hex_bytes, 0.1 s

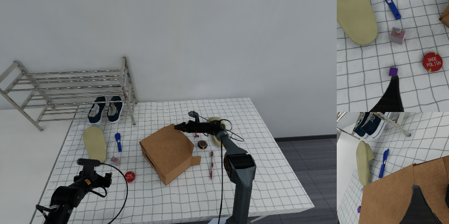R 62 761 570, -85 42 31, 52 74 43, 33. L -288 715 276, 5 79 61, 100 1 -9, 77. Camera 926, 1 74 67, 100 -1 0

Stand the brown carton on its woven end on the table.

7E881580D7F97F480CA8C800800800800800800386
